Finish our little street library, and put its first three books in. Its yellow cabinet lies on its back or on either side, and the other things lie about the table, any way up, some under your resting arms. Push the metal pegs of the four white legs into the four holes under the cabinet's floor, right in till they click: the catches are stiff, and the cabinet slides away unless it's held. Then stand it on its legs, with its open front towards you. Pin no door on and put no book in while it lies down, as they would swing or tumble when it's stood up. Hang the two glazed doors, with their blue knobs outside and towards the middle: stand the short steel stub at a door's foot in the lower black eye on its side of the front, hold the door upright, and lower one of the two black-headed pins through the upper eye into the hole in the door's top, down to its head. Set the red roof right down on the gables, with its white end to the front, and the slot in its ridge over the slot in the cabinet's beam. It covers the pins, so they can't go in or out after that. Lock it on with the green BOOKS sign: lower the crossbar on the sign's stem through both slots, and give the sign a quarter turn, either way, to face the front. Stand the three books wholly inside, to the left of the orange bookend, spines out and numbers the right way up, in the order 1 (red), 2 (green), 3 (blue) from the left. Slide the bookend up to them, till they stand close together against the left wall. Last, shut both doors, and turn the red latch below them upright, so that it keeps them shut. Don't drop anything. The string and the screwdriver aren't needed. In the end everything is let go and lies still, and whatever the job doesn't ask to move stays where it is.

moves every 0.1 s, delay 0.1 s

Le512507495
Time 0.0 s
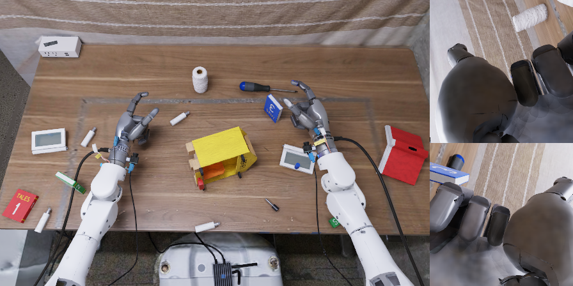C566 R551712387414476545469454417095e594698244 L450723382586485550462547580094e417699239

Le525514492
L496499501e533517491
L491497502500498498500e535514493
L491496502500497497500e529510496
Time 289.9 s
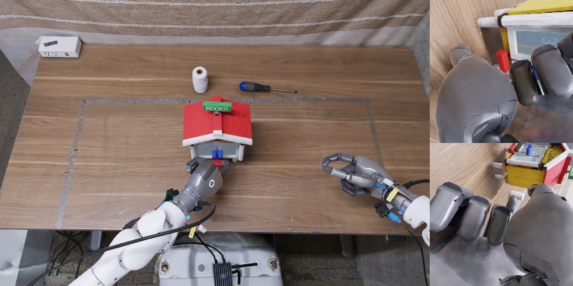C566 R570706327402513514481426436023e624666200 L491740336481571568573464559086e405695222

L498499499
hold
hold
hold
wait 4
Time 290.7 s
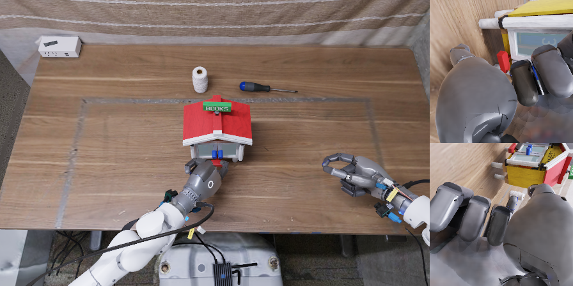C566 R570706327402513514481426436023e624666200 L490740335480571568573464559086e405694222

L502505500
L503510501
L504514500
L504514500
L502513500
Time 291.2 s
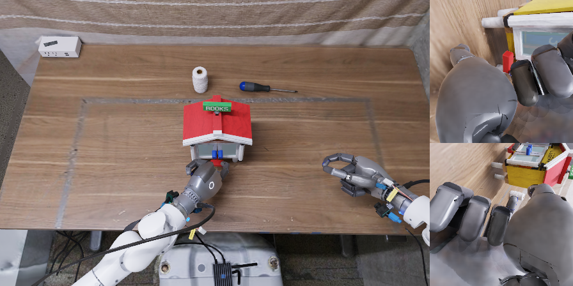C566 R570706327402513514481426436023e624666200 L491743336480571568573464558086e406695222

L500512500
L500509500
L499508499
L498508499
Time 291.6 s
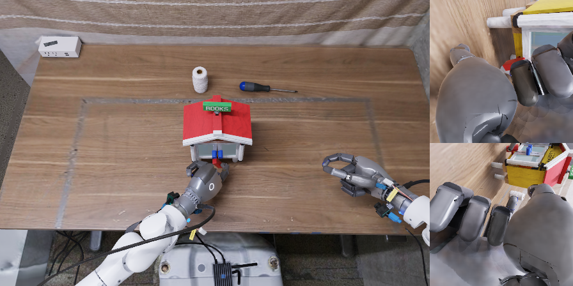C566 R570706327402513514481426436023e624666200 L491746336481571568573464558086e407696221

L498507499
L500505499
L502502499
L505501499
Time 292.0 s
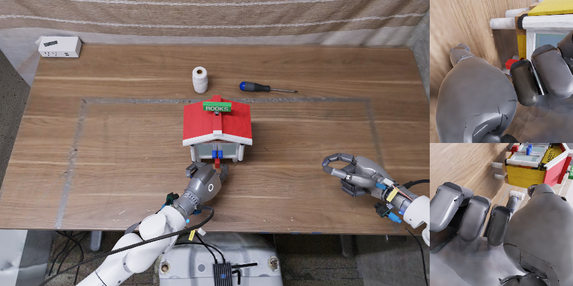C566 R570706327402513514481426436023e624666200 L491748336481571568573464558086e407696221

L506501499
L505501500
L503501500
hold
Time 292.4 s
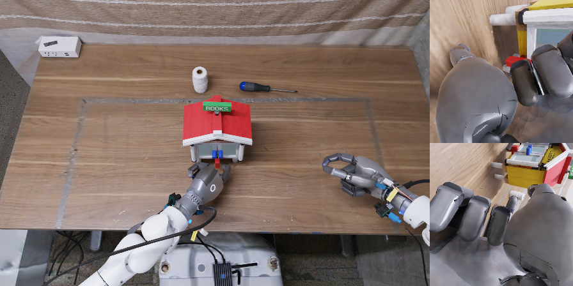C566 R570706327402513514481426436023e624666200 L492748336481571568573464559086e407696221

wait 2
L501499486
L500498473
L494493466
L487490470
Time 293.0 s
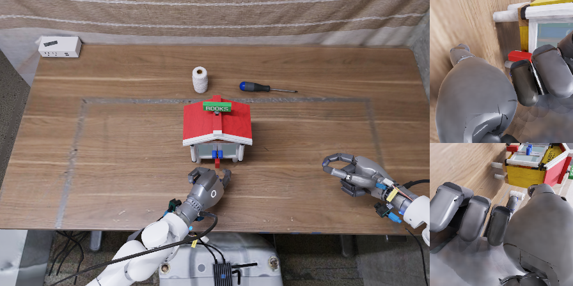C566 R570706327402513514481426436023e624666200 L492747328481571568573464558086e405694217

L487489481
L483487484
L478483483
L479484487
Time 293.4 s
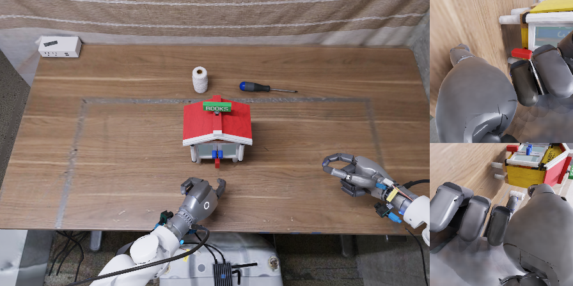C566 R570706327402513514481426436023e624666200 L486741320481571567572464559086e398688211

L485488491
L492494495
L497498498
hold
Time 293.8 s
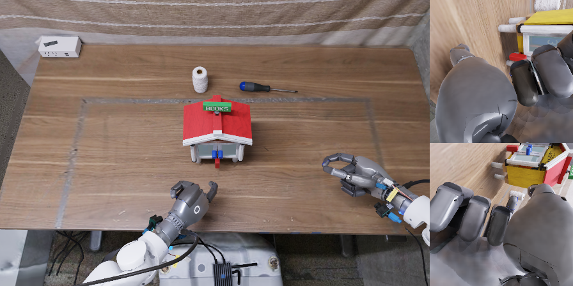C566 R570706327402513514481426436023e624666200 L482738318480571568573464559086e394683209

hold
hold
hold
hold
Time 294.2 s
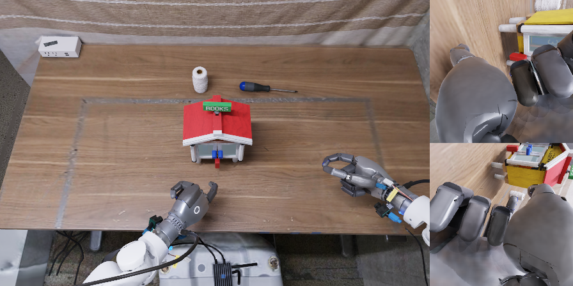C566 R570706327402513514481426436023e624666200 L482738318480571568573464559086e394683209

hold
hold
hold
hold
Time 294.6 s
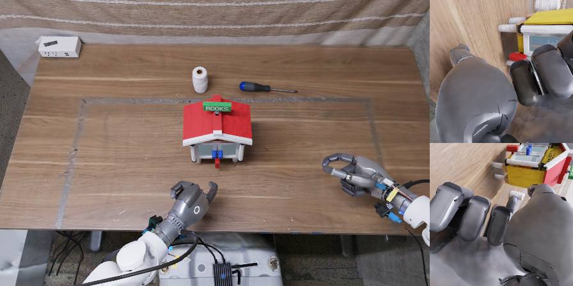C566 R570706327402513514481426436023e624666200 L482738318480571568573464559086e394683209

hold
hold
hold
hold
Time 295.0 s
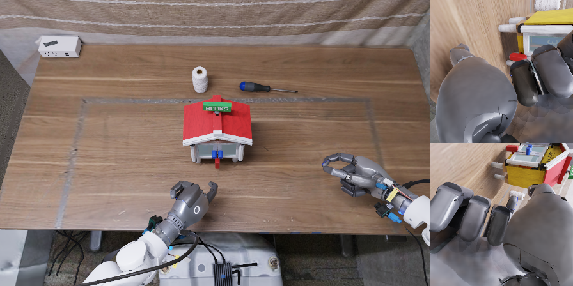C566 R570706327402513514481426436023e624666200 L482738318480571568573464559086e394683209

done
